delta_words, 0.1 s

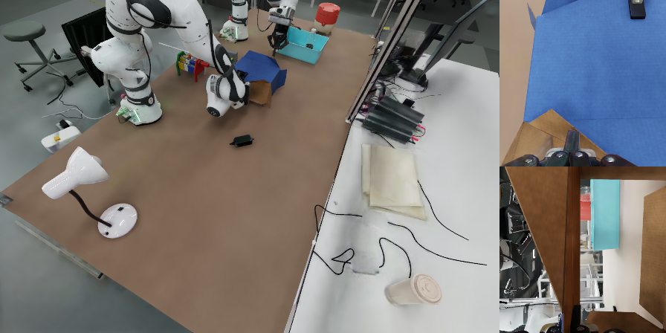R 20 709 1132, 43 0 90, 0 100 0, 4. L 180 660 1272, -23 83 -51, -91 0 41, 0. Camera 858, 5 81 58, 100 -6 0

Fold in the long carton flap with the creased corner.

R right 0 close 4 L left 20 up 13 away 39 tipaway 0
